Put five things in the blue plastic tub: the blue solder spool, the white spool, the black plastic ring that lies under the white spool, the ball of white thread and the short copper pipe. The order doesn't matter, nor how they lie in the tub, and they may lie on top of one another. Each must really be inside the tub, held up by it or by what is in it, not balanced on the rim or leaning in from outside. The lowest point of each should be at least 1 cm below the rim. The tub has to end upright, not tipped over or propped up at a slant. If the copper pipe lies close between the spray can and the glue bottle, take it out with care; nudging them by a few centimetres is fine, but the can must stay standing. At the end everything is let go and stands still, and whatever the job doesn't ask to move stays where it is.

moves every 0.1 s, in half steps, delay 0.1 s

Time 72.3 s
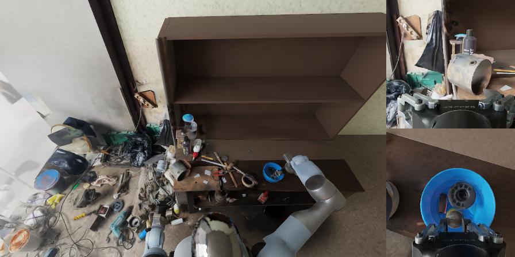C549 R653808398493598521596501529026e635678314 L458794367509525596600499490104e449772203

R502536502
R502518504502500500514
R501504506502500500513
R499498506502500500511
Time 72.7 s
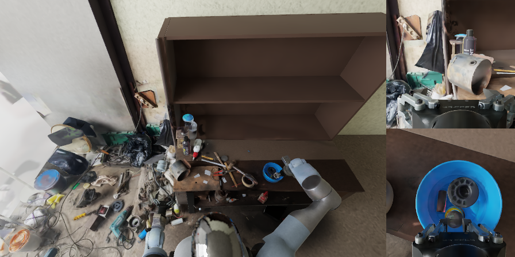C549 R653813398493598521596501529035e634682316 L458794367509525596600499490104e449772203

R501498504
hold
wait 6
R500468500
R500438500
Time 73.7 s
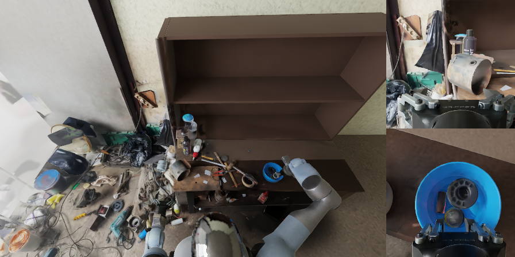C549 R653811398493597521596501528038e635679314 L458794367509525596600499490104e449772203

R504410498500500500540
R508402487500500500540
R512424484500500500540
R510452485500500500522
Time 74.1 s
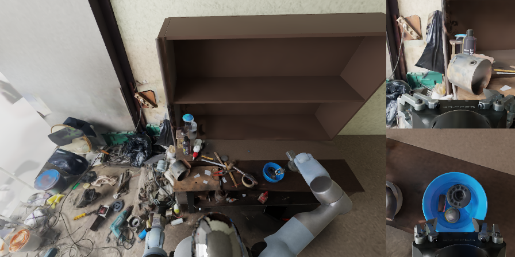C549 R655793397493597522596500528079e635672309 L458794367509525596600499490104e449772203

R506480487498500500510
R501494494
R501500496
R501502496
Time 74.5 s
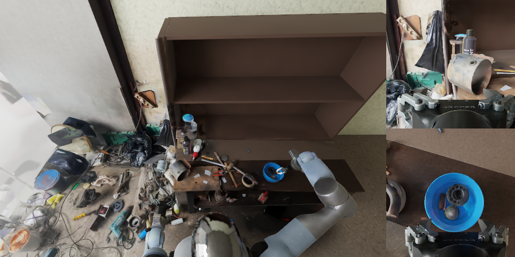C549 R655790396493597522596501528089e636669306 L458794367509525596600499490104e449772203

R501502496
R503502496
hold
hold
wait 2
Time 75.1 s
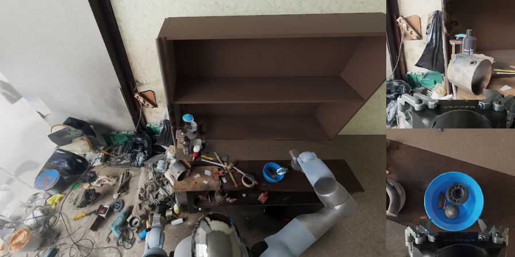C549 R656790396493597521596501528089e636669306 L458794367509525596600499490104e449772203

hold
hold
hold
hold
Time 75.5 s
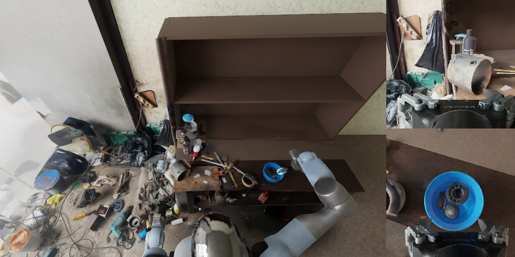C549 R656790395493597521596501528089e636669306 L458794367509525596600499490104e449772203

hold
hold
hold
hold
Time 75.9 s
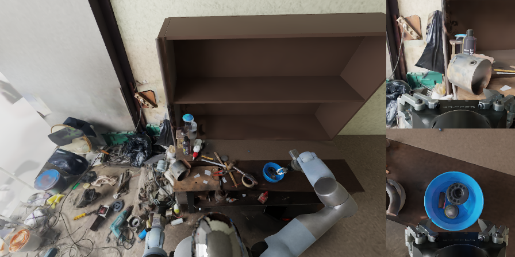C549 R656790395493597521596501528089e636669306 L458794367509525596600499490104e449772203

hold
hold
hold
hold
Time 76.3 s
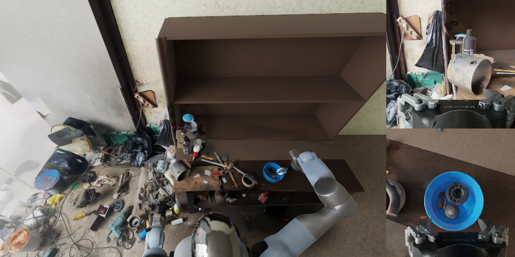C549 R656790395493597521596501528089e636669306 L458794367509525596600499490104e449772203

done
